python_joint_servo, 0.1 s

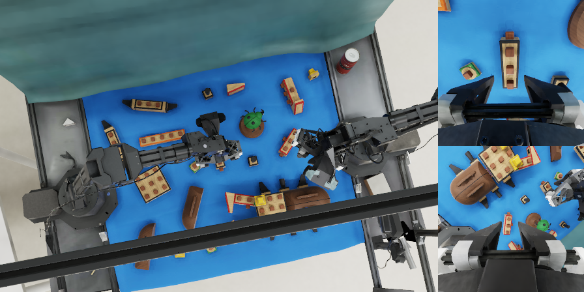R joints 5 -35 28 0 75 -41, -34 -226 268, -3 31 -95, 57 78 24, 29. L joints 7 27 -1 -3 62 -85, 49 12 48, 0 1 -100, 7 -100 -1, 54. Camera -193 47 1399, 20 -3 -98, -18 -98 0
right.servo_j([0.092, -0.618, 0.493, 0.003, 1.314, -0.709])
right.gripper.move(0.029)
left.servo_j([0.127, 0.479, -0.009, -0.047, 1.089, -1.480])
left.gripper.move(0.054)

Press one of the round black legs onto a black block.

right.gripper.move(0.030)
left.servo_j([0.129, 0.482, 0.003, -0.047, 1.072, -1.484])
left.gripper.move(0.055)
